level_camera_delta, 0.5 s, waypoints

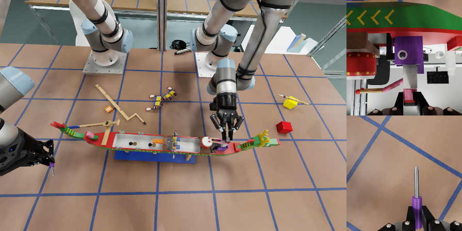R -428 587 123, 14 98 -15, -82 2 -58, 13. L 240 508 202, -5 27 -96, 100 1 -5, 18. Camera 706, 6 86 50, 100 -6 0

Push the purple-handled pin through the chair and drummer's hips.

R665467420483419501488 L500500500500500500482
